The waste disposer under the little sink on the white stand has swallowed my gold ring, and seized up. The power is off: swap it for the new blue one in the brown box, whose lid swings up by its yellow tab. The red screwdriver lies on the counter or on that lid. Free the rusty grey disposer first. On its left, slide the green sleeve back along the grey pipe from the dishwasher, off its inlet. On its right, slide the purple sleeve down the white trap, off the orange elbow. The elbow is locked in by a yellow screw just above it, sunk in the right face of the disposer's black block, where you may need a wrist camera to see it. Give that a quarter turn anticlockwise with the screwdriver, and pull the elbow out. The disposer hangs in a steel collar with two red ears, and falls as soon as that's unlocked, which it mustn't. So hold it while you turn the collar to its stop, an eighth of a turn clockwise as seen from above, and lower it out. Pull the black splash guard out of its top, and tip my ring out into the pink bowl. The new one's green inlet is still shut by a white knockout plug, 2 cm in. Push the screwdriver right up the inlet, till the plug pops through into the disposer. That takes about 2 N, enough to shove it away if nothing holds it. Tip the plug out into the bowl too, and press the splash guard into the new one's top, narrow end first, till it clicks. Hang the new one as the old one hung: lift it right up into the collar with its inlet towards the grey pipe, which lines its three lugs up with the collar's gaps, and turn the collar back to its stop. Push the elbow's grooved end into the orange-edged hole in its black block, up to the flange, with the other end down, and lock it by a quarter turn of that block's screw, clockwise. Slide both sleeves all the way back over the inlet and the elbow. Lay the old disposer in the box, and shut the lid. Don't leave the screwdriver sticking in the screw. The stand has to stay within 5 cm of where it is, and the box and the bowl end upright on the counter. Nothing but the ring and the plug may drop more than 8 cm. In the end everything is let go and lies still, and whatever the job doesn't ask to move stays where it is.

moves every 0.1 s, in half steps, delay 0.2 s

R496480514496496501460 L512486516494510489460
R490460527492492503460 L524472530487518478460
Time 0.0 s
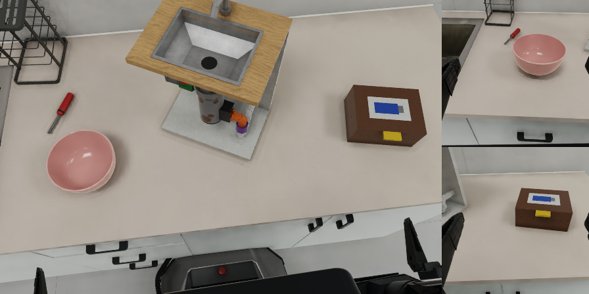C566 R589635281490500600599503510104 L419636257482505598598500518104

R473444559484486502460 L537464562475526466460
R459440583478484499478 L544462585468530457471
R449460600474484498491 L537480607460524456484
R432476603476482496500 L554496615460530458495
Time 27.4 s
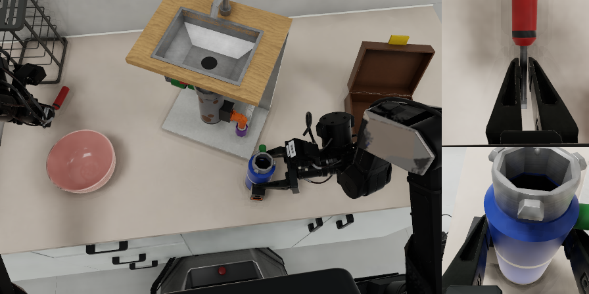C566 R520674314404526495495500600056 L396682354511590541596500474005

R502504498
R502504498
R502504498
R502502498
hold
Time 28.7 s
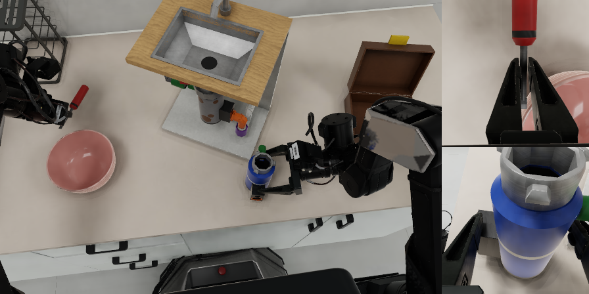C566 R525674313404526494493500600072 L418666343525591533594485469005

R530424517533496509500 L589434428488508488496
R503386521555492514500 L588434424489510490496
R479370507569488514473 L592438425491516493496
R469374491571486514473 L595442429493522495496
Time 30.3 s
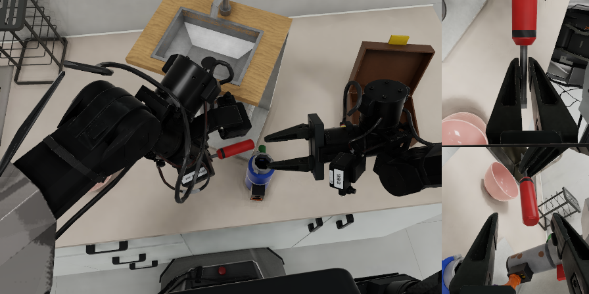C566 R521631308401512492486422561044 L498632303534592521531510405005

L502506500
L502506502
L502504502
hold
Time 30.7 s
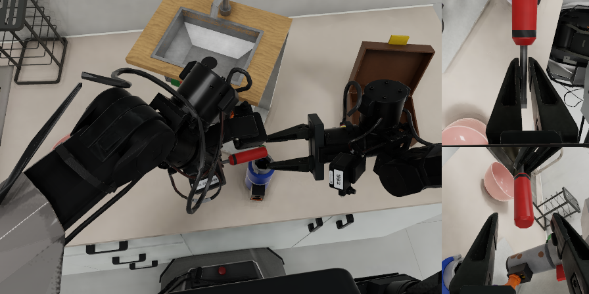C566 R521631307401512492486422561044 L500631302534592520528510405005

hold
hold
hold
hold
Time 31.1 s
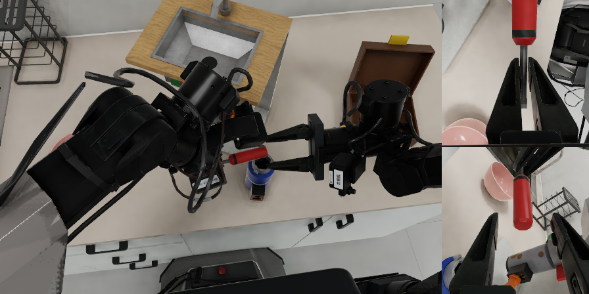C566 R521631307401512492486422561044 L500632302534592520528511405005

R486504500
R470506498498500500500
R462508494498500498500
R464510497
R470506498
R476506498
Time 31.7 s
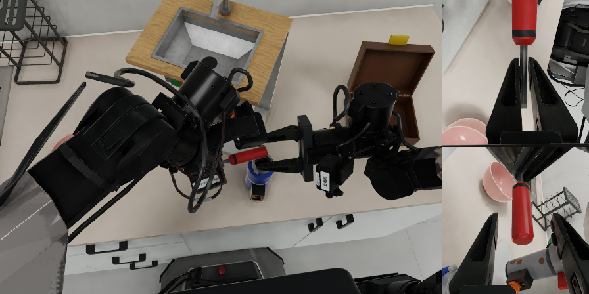C566 R515631307401513493485422561044 L500632302534592520528511405005

R486506500
R488504500
R486504500
R484504498
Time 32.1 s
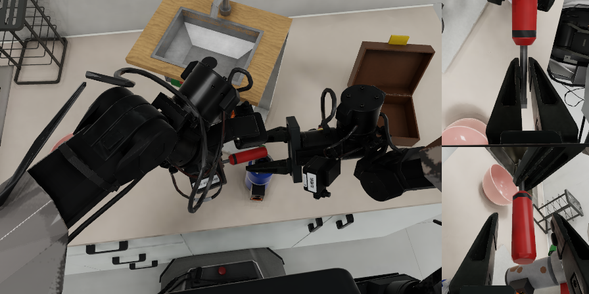C566 R511632307401513492485422561044 L500632302534592520528511405005

R484506500
R486506500
R490504501
R496502501
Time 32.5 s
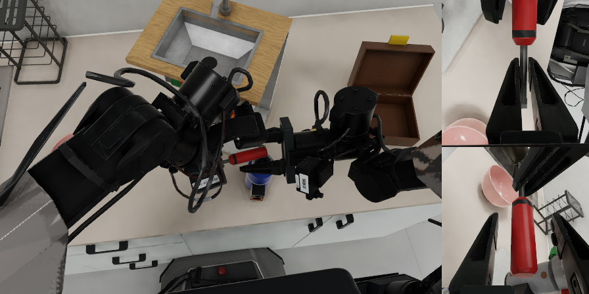C566 R508632307401513492485422561044 L500632302534592520528511405005

R498502502498502500464
R500504500498502500464
R500502500500500500479
R500500500500500500492
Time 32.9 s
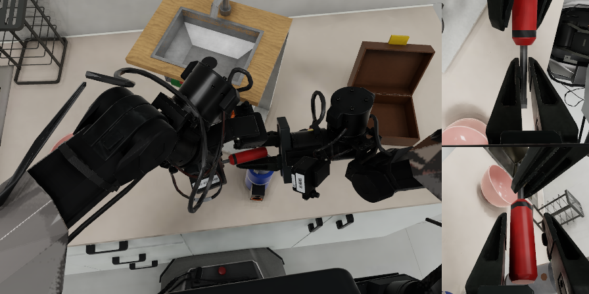C566 R508632307401513493485423562018 L500631302534592521529511405005

R500500500500500500492
R500500500500500500491
hold
hold
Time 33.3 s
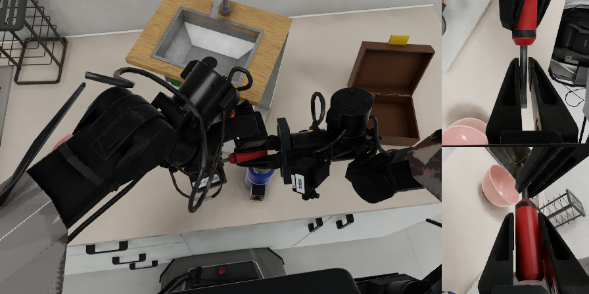C566 R508632307401513493485423562018 L500631302534592521529511405005

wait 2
L498502498500500500530
L498502498500500500530
L500498500500500498521
L502496502
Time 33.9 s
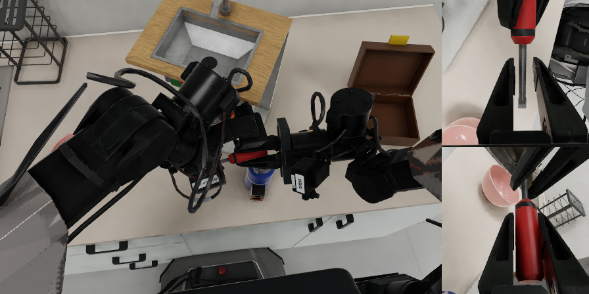C566 R508632307401513493485423562018 L500633302533592520528511405031

hold
hold
hold
hold
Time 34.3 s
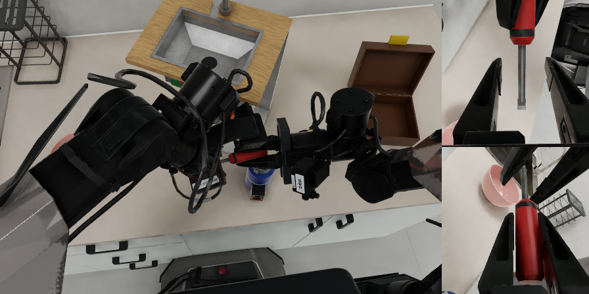C566 R508632307401513493485423562018 L500632302533592520528511405034

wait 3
R512508512484504498490 L492478497
R524518526468508495490 L485458492
R540530542451516493490 L499468506493500481500
R549538550439520491490 L515488518485498463500
R551540550435522490490 L514534528482498457539
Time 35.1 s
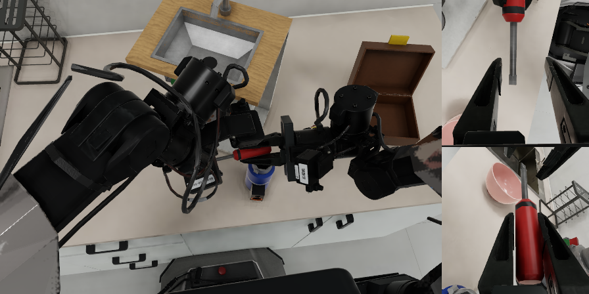C566 R512635310401514495488438577018 L500626301540590518528506404034

R549540550434522492490 L517570525478500454539
R543538549434522492490 L504586515480500457524
R539538548434524492490 L499584508484502457505
R536536546436524495490 L499578508490504458500
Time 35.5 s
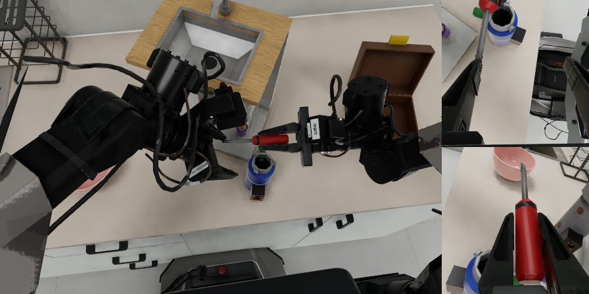C566 R521642320402520503499481598018 L505636306568573506524485404072

R534536543436524495490 L502574514496506461500
R532536541434524494490 L507574521501508464500
R532536541434524494490 L512576526505508464500
R533534539436524495490 L517578533511510465500
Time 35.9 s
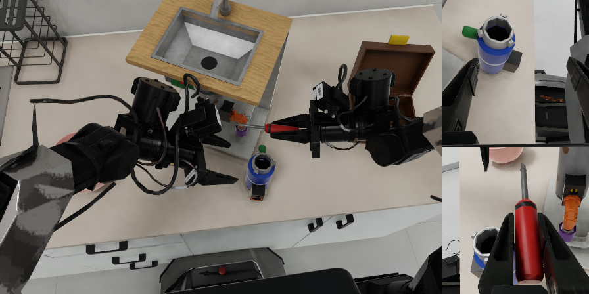C566 R528649328404526508515528595018 L506647309588548501512478403072

R535534537436526495490 L523580536517512468500
R505532537450522497490 L519586525518512472500
R477530535462516498490 L514588514518514472500
R475520517482504499490 L506576501515514478500
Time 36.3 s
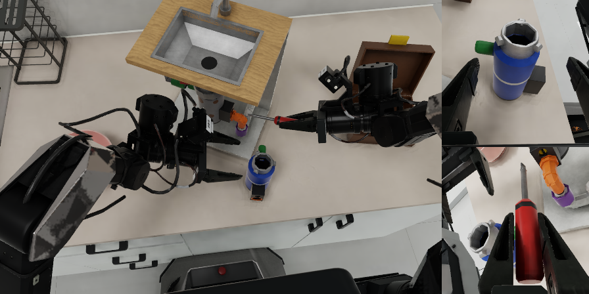C566 R533655336406533512532565569018 L511660315597524497499490400072

R489510504 L499566494512510486500
L499536496505504493500
L500514500
hold
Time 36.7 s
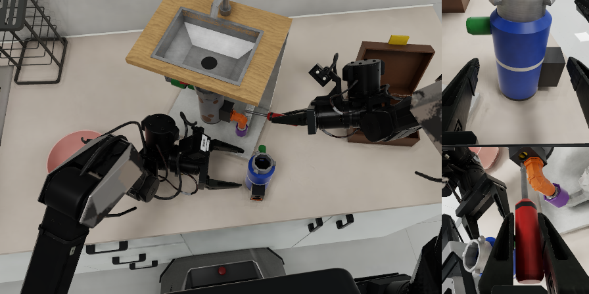C566 R529657338407534511533570563018 L511672315599513491491500400072

hold
hold
R492504501 L516502500500502500500
R481506503 L535502499500504498500
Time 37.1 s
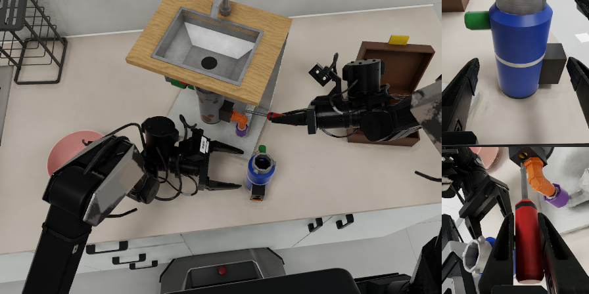C566 R529657338407534511533570563018 L511671315599513491491500400072

R477508503 L545504497
R482508501 L543508496498504498500
R486506500 L535506497
R490506502 L528504500
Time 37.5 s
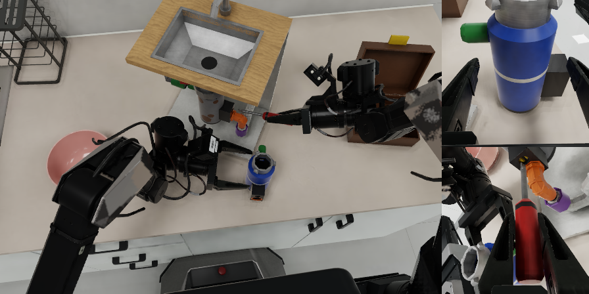C566 R526658338407534511533570563018 L518671314599511488488499401072

R492504501 L518502499
R496504499 L514502498
L514504498
L519506497
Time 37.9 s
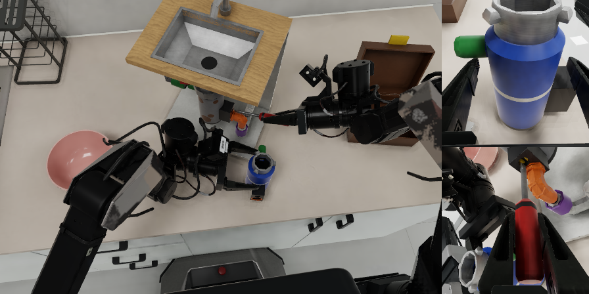C566 R525659338407534511533570564018 L521672314599510488488500401072

L519504497
L519504497
L512504498
L508504499
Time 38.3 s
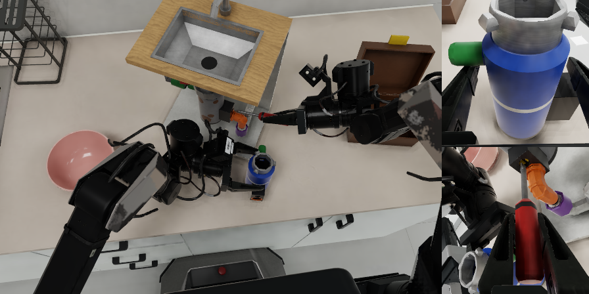C566 R525659338407534511533570564018 L524672314599510488488500401072

L504504501
hold
hold
L502502500498500500473
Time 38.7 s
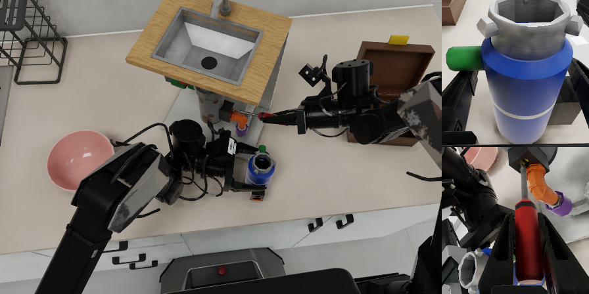C566 R525659338407534511533570564018 L525672314599510488488500401072

L502500498498502500473
L502500498500502500485
L502500500502500500490
L500500500500500500490
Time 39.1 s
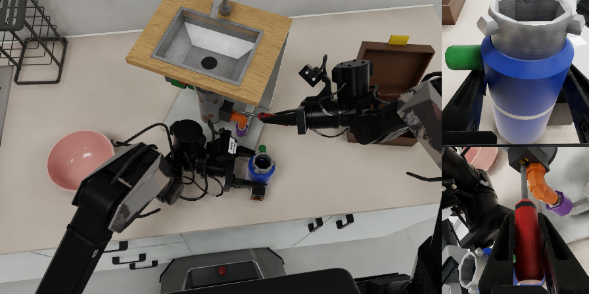C566 R525659338407534511533570564018 L525672314599510488488499401056

L500500500500500500490
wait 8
R495500503
R491502505
R489502504
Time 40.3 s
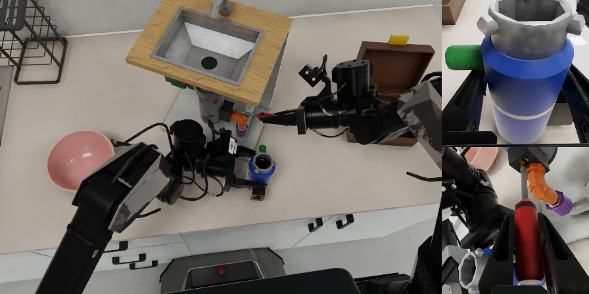C566 R525659338407534511533570563018 L525672314599510488488499401056

R487500506
R487500506
R487500504
R487500504
